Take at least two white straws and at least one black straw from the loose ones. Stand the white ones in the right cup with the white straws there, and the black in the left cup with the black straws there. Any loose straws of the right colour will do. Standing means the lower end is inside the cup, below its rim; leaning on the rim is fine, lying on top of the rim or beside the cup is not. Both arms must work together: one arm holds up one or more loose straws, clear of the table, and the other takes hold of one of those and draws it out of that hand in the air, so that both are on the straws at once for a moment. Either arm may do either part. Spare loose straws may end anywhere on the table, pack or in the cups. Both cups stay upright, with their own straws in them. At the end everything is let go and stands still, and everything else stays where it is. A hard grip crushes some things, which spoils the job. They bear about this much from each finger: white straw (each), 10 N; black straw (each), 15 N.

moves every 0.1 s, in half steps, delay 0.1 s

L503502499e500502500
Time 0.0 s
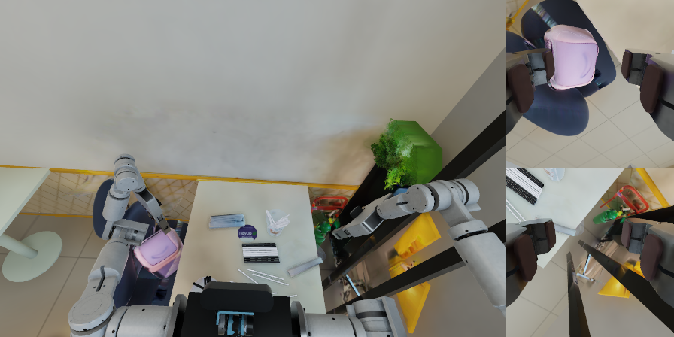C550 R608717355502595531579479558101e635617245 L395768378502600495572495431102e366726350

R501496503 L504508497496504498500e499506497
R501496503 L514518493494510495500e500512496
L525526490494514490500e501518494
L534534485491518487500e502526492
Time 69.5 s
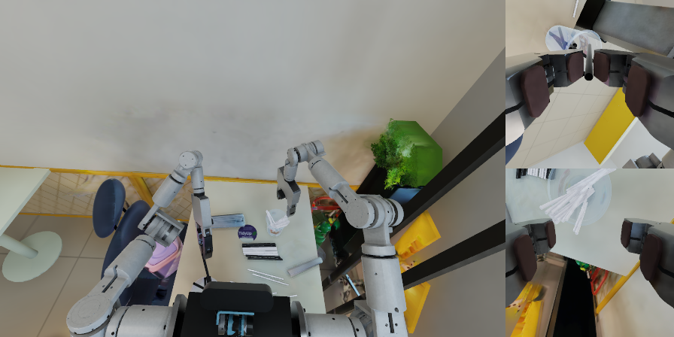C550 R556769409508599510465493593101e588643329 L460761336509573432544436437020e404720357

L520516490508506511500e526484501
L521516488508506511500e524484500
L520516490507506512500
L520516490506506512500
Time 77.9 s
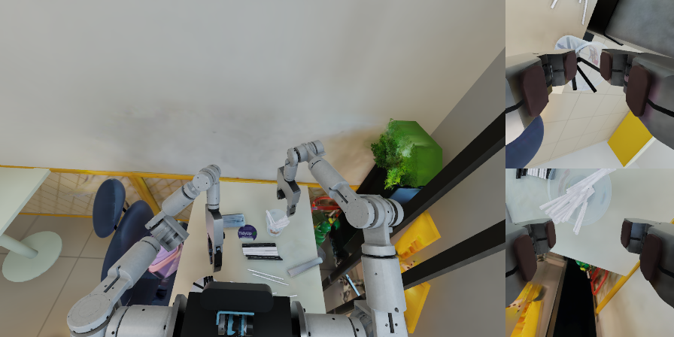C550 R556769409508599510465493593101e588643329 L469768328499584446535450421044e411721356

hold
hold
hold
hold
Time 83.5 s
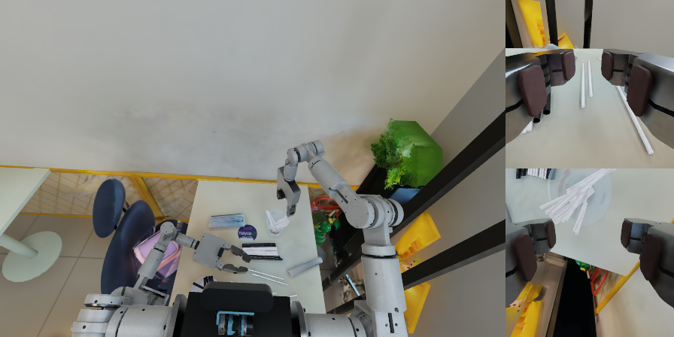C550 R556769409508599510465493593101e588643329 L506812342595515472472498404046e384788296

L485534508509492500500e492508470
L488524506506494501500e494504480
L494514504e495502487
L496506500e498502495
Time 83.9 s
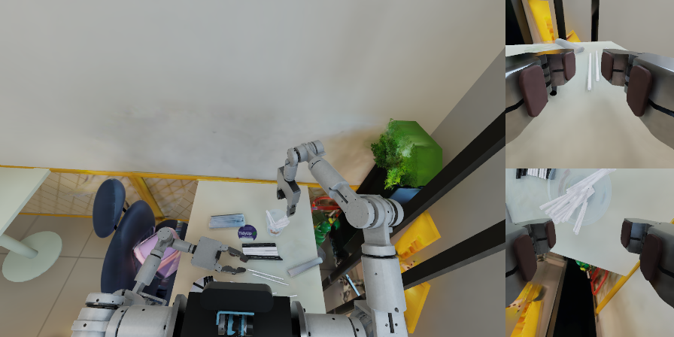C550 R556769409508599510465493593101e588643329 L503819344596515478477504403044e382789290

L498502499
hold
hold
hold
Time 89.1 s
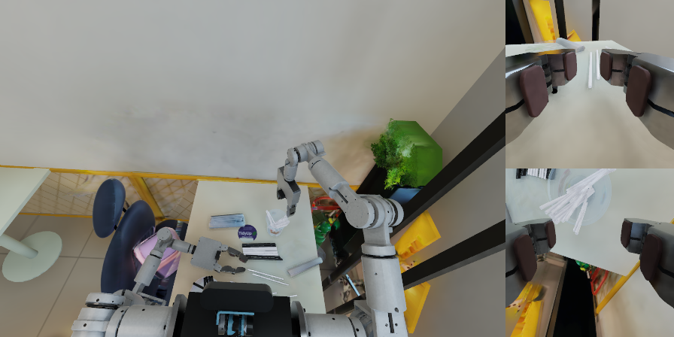C550 R556769409508599510465493593101e588643329 L503819344596515478478504403045e382790290

hold
hold
hold
hold
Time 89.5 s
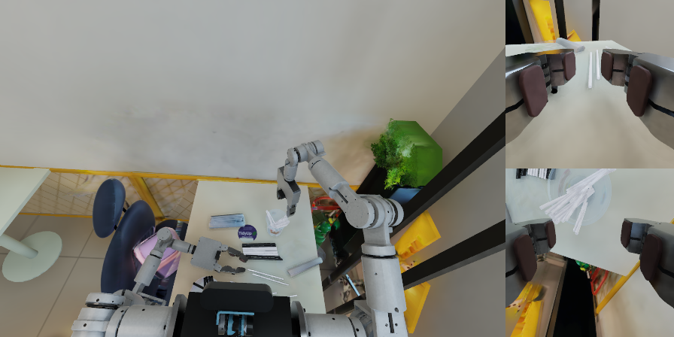C550 R556769409508599510465493593101e588643329 L503819344596515478478504403046e382790290

hold
hold
hold
hold
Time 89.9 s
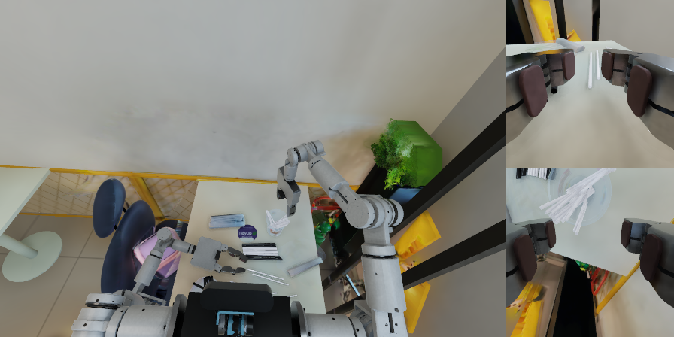C550 R556769409508599510465493593101e588643329 L503819344596515478478504403046e382790290

hold
hold
hold
hold
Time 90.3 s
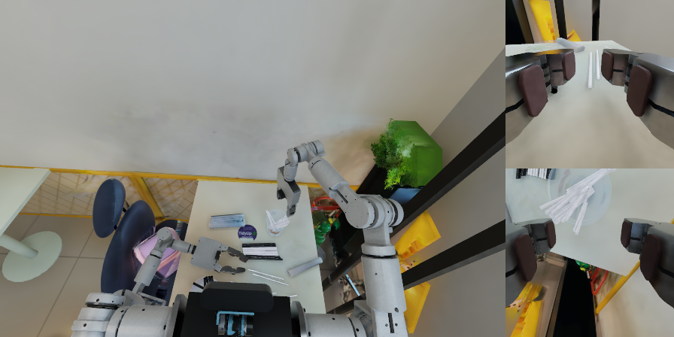C550 R556769409508599510465493593101e588643329 L503819344596515478478504403044e382790290

hold
hold
hold
hold
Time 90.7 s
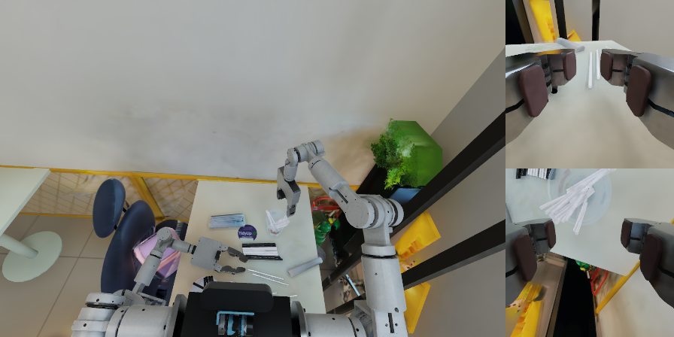C550 R556769409508599510465493593101e588643329 L503819344596515478478504403044e382790290

hold
hold
hold
hold
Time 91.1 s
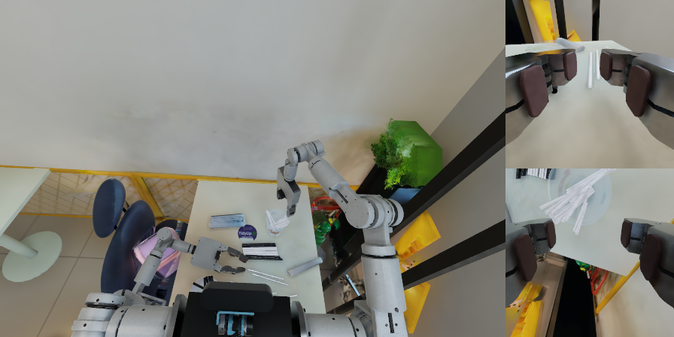C550 R556769409508599510465493593101e588643329 L503819344596515478478504403044e382790290

L505510498502500496487
L509522495501500494486
L509518495497500496506
L509516495497500496500
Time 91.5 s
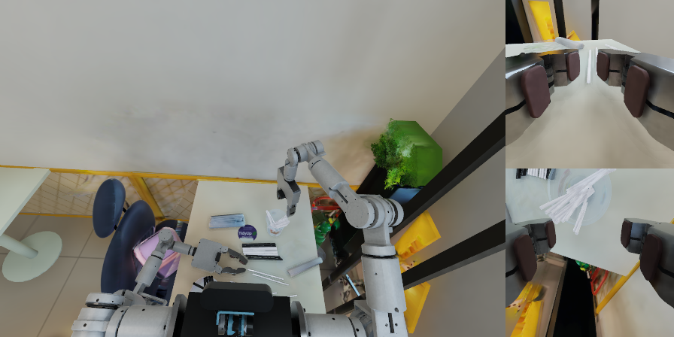C550 R556769409508599510465493593101e588643329 L503823343597514478478504403033e383790290

L509522495498500495500
L508518497499500497506
L504514500
L500518500
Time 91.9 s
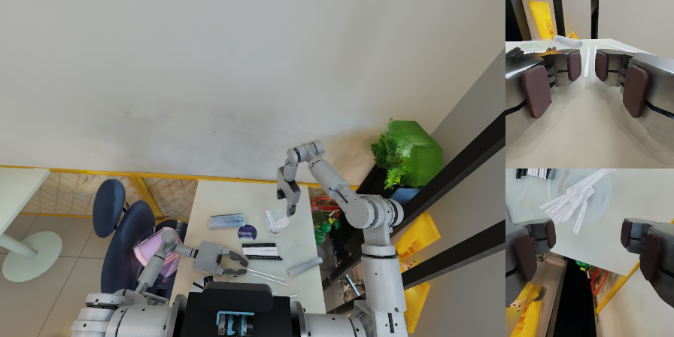C550 R556769409508599510465493593101e588643329 L505826342597511478478504403029e385790291

L511512496498500499506
L522504495
L524500496
L518500495
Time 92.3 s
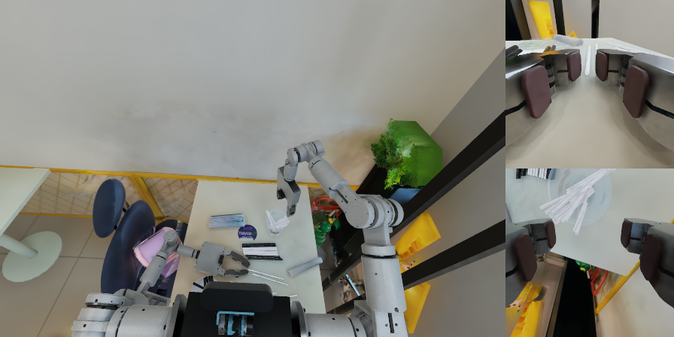C550 R556769409508599510465493593101e588643329 L508828342597511478478504403032e386790291

L508502497500500500494
L503504499
L500504500500500500509
L500506500
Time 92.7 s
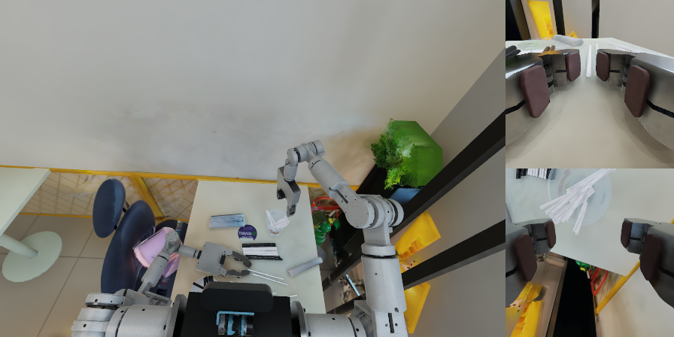C550 R556769409508599510465493593101e588643329 L509828342597511478478504403026e388790291

L500504500500500500491
L500502500502500501489
hold
hold
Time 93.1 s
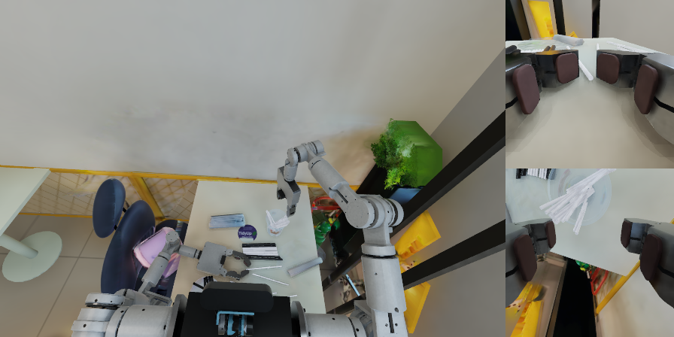C550 R556769409508599510465493593101e588643329 L510829342597511478478504403016e388790291

hold
hold
hold
hold
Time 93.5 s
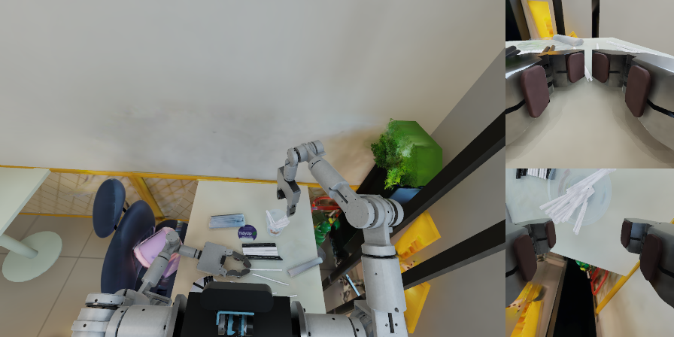C550 R556769409508599510465493593101e588643329 L510829342597511478478505403016e388790291

hold
L500498500
L500494500
L500492500
L500482500
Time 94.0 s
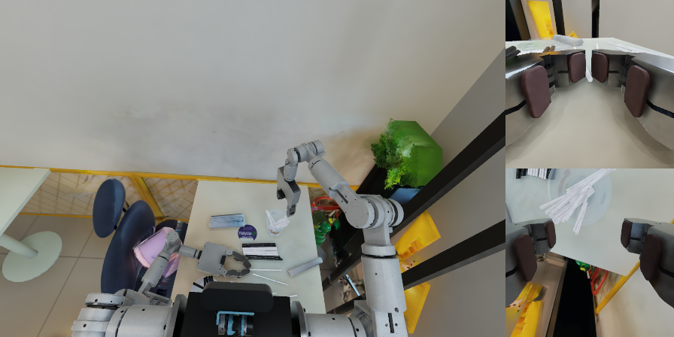C550 R556769409508599510465493593101e588643329 L510828342597511478478505403016e388790291

L500474500
L500470500
L500472500
L500476500
